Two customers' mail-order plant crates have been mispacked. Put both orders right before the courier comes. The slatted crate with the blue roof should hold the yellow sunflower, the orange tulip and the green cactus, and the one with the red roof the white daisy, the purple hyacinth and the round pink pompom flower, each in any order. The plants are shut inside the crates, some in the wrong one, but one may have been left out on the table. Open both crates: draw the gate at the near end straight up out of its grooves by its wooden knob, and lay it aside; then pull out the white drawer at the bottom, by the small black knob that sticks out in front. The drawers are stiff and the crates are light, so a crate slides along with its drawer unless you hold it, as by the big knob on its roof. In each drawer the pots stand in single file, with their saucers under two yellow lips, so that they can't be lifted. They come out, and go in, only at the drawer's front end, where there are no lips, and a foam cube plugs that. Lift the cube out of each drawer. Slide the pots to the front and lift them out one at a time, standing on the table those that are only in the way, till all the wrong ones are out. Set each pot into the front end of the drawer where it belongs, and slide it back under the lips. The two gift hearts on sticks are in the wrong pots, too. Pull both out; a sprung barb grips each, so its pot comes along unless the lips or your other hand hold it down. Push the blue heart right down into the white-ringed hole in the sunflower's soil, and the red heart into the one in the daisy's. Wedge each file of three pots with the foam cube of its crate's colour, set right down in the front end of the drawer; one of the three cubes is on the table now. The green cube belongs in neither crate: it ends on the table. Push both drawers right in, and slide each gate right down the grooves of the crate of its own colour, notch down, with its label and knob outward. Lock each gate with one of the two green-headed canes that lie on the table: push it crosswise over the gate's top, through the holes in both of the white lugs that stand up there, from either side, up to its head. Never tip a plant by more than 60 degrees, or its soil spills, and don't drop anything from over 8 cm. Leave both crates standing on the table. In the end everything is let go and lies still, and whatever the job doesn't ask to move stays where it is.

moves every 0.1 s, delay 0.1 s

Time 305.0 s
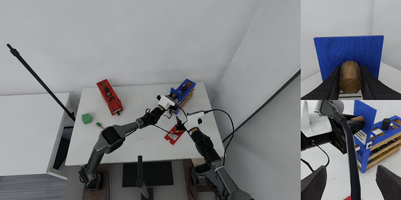C556 R537702357473542587596500529060 L529709397565512575576503435022

L499486499502500498490
L499486500
L499487500
L500491500
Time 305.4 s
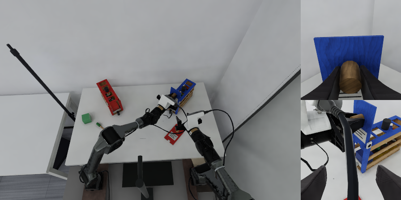C556 R537702357473542587596500529060 L529706397565511575576502435022

hold
L501503501
L501503501
L501503501
L501503501
L501502501
L500503500
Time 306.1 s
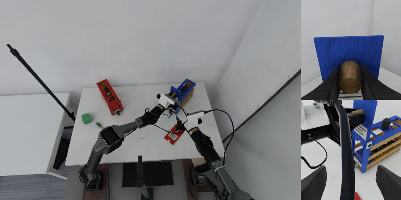C556 R537702357473542587596500529060 L529704397565510575576502435022

L500502500
L500502500
L500502500
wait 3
L500509500
L500518500
L500526500500500499490
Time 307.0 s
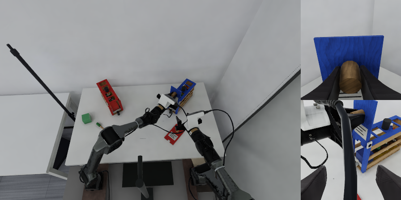C556 R537702357473542587596500529060 L529705397565509576576502435022

L500533499
L499538500
L498537500
L498533500500501500490
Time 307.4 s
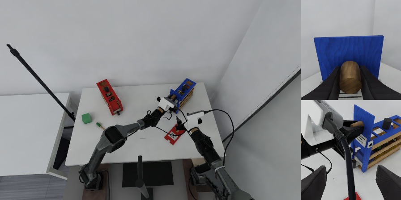C556 R537702357473542587596500529060 L529714398565508576576502435022

L498530499
L498531499500500499490
L498532499
L498528498
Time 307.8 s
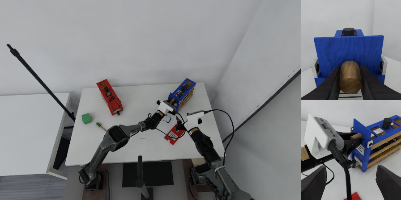C556 R537702357473542587596500529060 L529724398565507576576502435022

L498524498500501499490
L498521498
L498524498
L498528498497501502490
